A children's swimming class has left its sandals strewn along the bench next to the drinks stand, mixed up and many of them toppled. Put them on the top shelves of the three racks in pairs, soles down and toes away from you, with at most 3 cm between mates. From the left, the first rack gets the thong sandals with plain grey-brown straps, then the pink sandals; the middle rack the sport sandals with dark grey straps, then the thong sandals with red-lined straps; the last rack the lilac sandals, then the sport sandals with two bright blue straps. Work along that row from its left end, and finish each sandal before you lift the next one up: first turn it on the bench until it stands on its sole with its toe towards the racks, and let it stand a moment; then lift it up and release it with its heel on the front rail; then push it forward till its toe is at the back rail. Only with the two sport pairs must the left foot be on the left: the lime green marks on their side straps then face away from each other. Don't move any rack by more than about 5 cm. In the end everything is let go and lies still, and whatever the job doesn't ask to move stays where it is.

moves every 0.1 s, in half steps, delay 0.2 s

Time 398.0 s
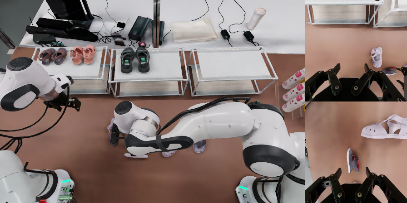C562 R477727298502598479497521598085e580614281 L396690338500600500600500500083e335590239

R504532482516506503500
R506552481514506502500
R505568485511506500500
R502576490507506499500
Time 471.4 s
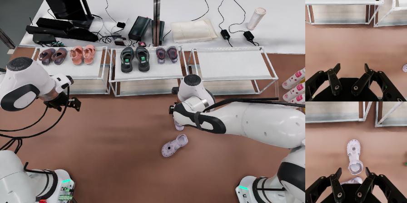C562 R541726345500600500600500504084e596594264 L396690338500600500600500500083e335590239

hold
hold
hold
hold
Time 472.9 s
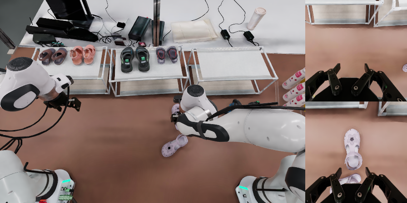C562 R544735333499600499600501507084e597593262 L396690338500600500600500500083e335590239

R496558533
R495546546
R489532554
R486524551
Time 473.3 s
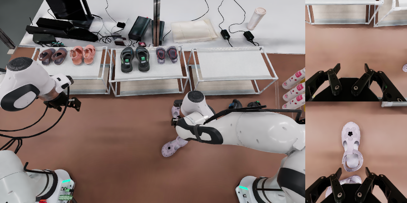C562 R545741333499600499600501507084e594595263 L396690338500600500600500500083e335590239

R484520541
R488520527
R488520517
R489520510
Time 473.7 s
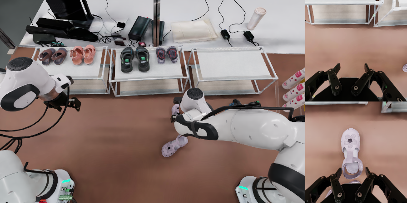C562 R544742338498600501600502507084e592597265 L396690338500600500600500500083e335590239

R490520509
R491520511497498497460
R493518510497498497460
R496514509497500497460
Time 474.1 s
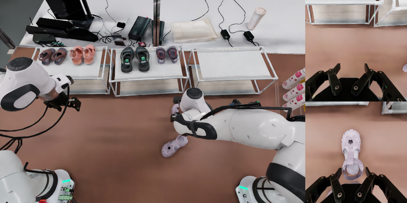C562 R543742339499600501600501507083e591598265 L396690338500600500600500500083e335590239

R499510506499500497460
R501510507501500498460
R501510507501500498460
R501510507
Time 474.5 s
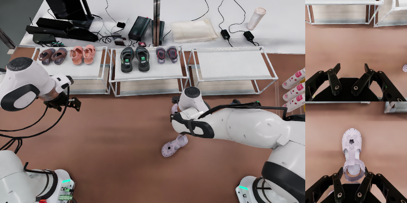C562 R543743339499600499600501507075e590598266 L396690338500600500600500500083e335590239

R501510507
R501510507
R501510507
R501502507
R501496507
R502470510
R504444511
R511394516
R519350517
R525310513
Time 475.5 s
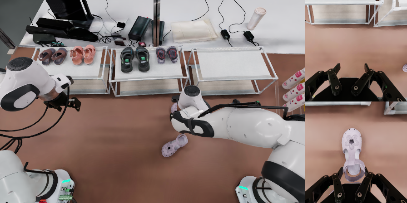C562 R542740341500600499600500508075e592597266 L396690338500600500600500500083e335590239

R528288506
R533286504
R539294506
R551322523
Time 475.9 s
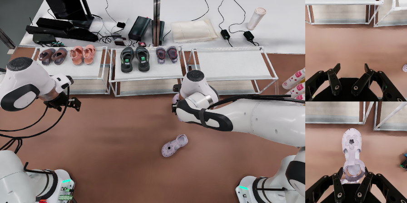C562 R544714346500600499600500509075e604590263 L396690338500600500600500500083e335590239

R561350540501506498490
R582394572502508496490
R599428597501506494490
R618462623501504492490
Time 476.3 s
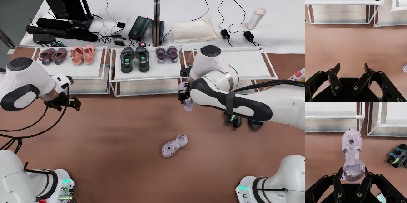C562 R550689352497600497600504508075e618586262 L396690338500600500600500500083e335590239

R629482639501504492490
R625496648500504491490e437532562
R620504652500504491490e427544579
R608510645497504492490
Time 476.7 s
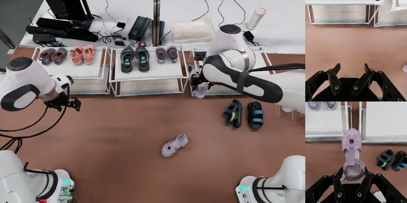C562 R569684370497600497600504506075e616588267 L396690338500600500600500500083e335590239

R599514636497504492490
R583516618497504492490
R568518603499502493490
R550518579499502493490
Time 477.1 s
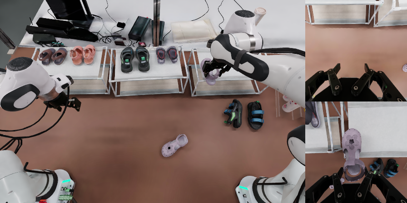C562 R586686390498600496600503505075e609594278 L396690338500600500600500500083e335590239

R538514561
R526506540
R518500528
R511492516
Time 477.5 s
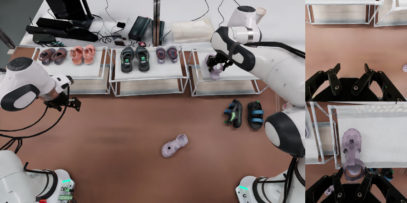C562 R593690400500600495600501505075e605600287 L396690338500600500600500500083e335590239

R507488508
R506486505
R507486503
R507486503
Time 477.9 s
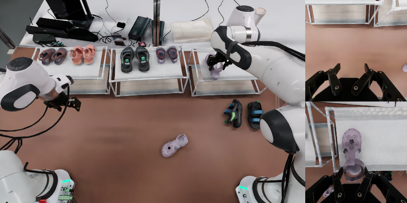C562 R593691402500600495600500505075e604602289 L396690338500600500600500500083e335590239

R507488503
R507490503
R506492501
R504496500
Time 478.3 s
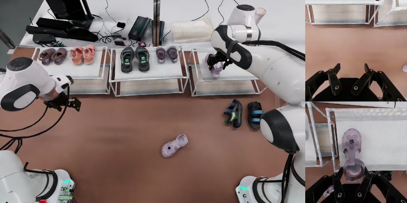C562 R593690402500600495600500505075e604602289 L396690338500600500600500500083e335590239

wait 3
R501502498
R502506496
R502516496500504500490
R501526494
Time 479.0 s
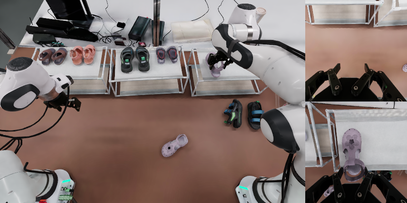C562 R594690402500600495600500504075e604602289 L396690338500600500600499500083e335590239

R501534494
R498538495500504500490
R496534498
R495528502
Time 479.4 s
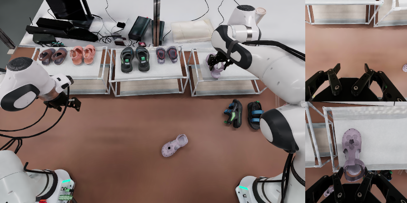C562 R594692401501600494600499503075e604602289 L396690338500600500600500500083e335590239

R492520503
R492514503
R490512502505502502514
R490510502505502502511
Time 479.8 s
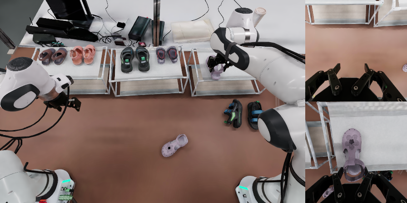C562 R595694401502600493600499503075e603603290 L396690338501600500600499500083e335590239

R491510500504502502511
R493506497501500503507
R495502496
R498500495
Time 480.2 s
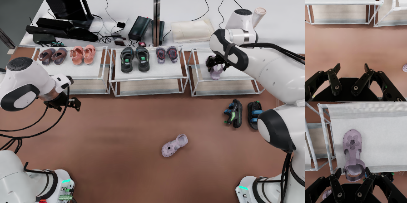C562 R594696402501600495600499502085e603603290 L396690338501600500600499500083e335590239

R500498496
R500498496
R499496497
R499496497
R499496497
R500496485506498501500
R500496471511498500500
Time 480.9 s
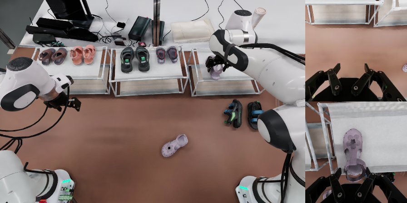C562 R594696402501600495600499502085e603602289 L396690338501600500600499500083e335590239

R504496436524498500500
R508492405533498499500
R508492390536498498500
R500492386536496503500
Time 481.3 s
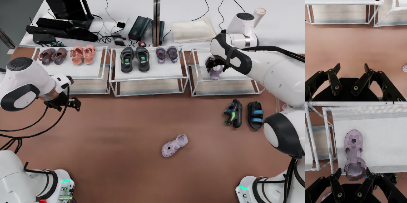C562 R594696400501600507600499501085e608597281 L396690338501600500600499500083e335590239

R497492413530496507494
R498492446529496509494
R504490476524496504480
R508490497524498500486
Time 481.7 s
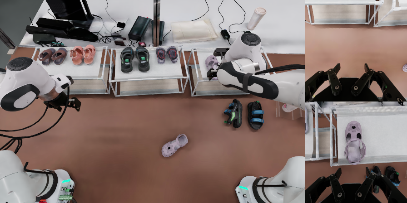C562 R592696386500597524600500502079e621587267 L396690338501600500600499500083e335590239

R508492506521498498471
R506492511519498497484
R505492518517498497473
R506490525517500497487
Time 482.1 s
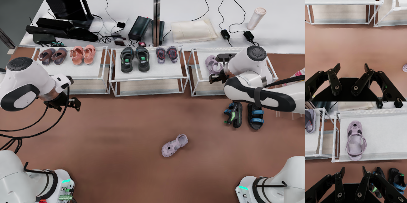C562 R592697384497594533600502503050e630585263 L396690338501600500600499500083e335590239

R508486545513500495487
R509486563511500494500
R513488589508500493500
R514492611506500492500
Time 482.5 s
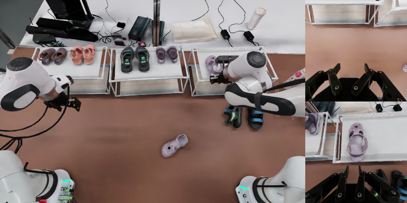C562 R591698385495592538600504503036e629585264 L396690338501600500600499500083e335590239

R516496617506500487500
R516500612506500483500
R511504584503498484500
R508504561502496486500
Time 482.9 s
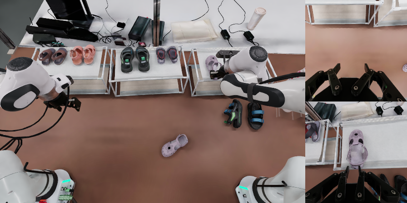C562 R591696395494592540600506502036e622586267 L396690338501600500600499500083e335590239

R509500543500496489500
R509494535500496491500
R510490531500496491500
R508490530499496493500
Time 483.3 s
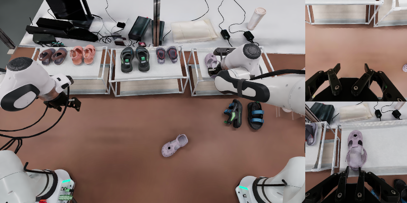C562 R591698399496591540600503502036e616589270 L396690338501600500600499500083e335590239

R507492527501498494500
R503496523
R500498515
R497500507
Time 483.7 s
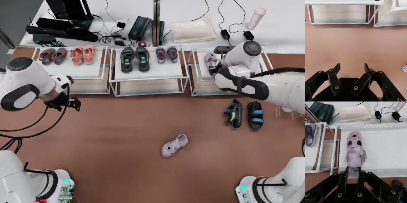C562 R593697402498591540600501503036e614589271 L396690338501600500600499500083e335590239

R499500502
hold
R502498496
R502496496
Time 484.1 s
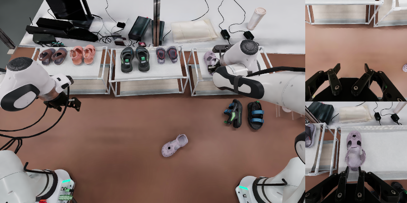C562 R592697403499591540600499503036e613590272 L396690338501600500600499500083e335590239

R500496496
R500496496
R500496496
R500496496
R500496496
R500496496
R500496496
R500496496
R500498496
R501500494
R501502494
R501504494
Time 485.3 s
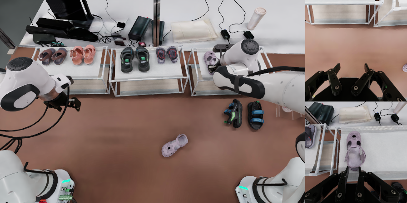C562 R592697403499591541600500503036e613590272 L396690338501600500600499500083e335590239

R501504494
R500502496
hold
hold
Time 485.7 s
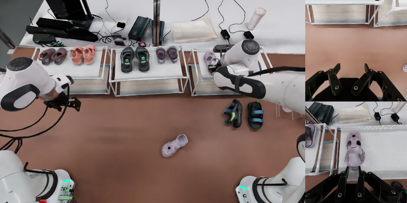C562 R593697403499591540600500503036e613590272 L396690338501600500600499500083e335590239

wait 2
R499500506
R499502513
R499502528
R498504543501498498500
R498504554
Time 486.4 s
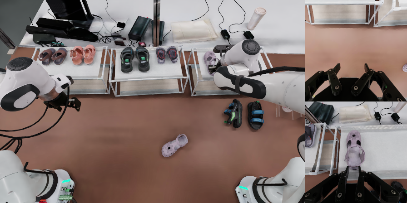C562 R592697403498592540600501504036e613590272 L396690338501600500600499500083e335590239

R499508561
R501512557
R499516552
R499518541
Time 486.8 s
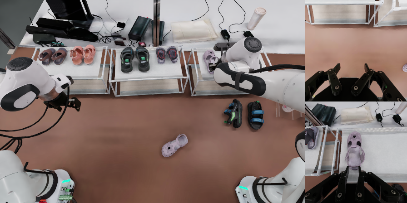C562 R592695406496591541600502505036e613590273 L396690338501600500600499500083e335590239

R498518534
R500516530
R499516528
R499516526
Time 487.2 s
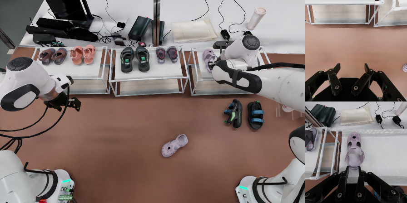C562 R592695408497591541600501505036e611592275 L396690338501600500600499500083e335590239

R499516526
R500516524
R503516519
R503514512
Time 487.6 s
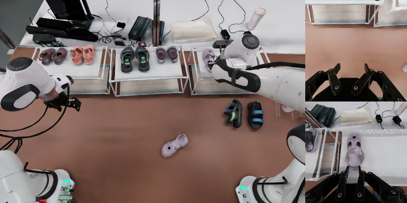C562 R592696410497591541600501505036e610593276 L396690338501600500600499500083e335590239

R503508503
R503502499
R502496496
R501492494
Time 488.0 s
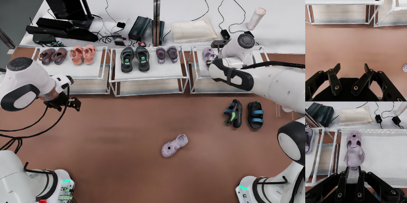C562 R592698412500591541600499504036e607594278 L396690338501600500600499500083e335590239

R499492493
R499492493
R497494492
R497494492
R499494493
R499494493
R500496491
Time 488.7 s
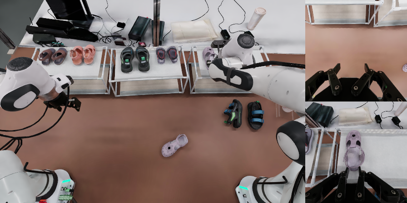C562 R592698413499591541600499504036e607595279 L396690338501600500600499500083e335590239

R500500491
R500502491
R501504494
R500504496
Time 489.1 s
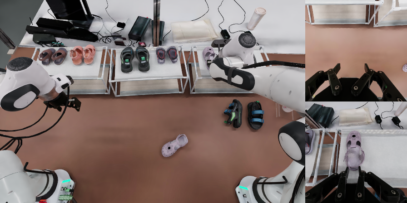C562 R592697412499591541600500504036e608594278 L396690338501600500600499500083e335590239

R499502497
hold
hold
hold
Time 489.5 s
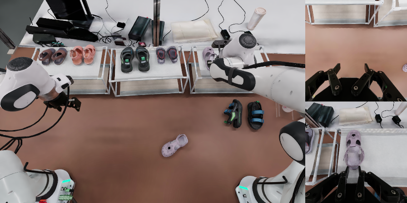C562 R592698411499592540600500504036e608594278 L396690338501600500600499500083e335590239

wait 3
R503498499
R502498496
R503494484500500500506
R501488472500500500506
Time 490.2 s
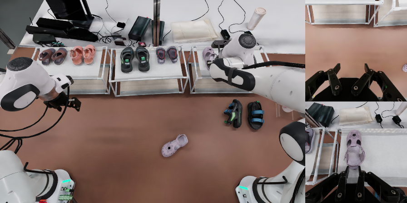C562 R592697411498592540600500504036e608594277 L396690338501600500600499500083e335590239

R501470448500498500508
R502452426
R486458399497482501505
R468472376492466503500
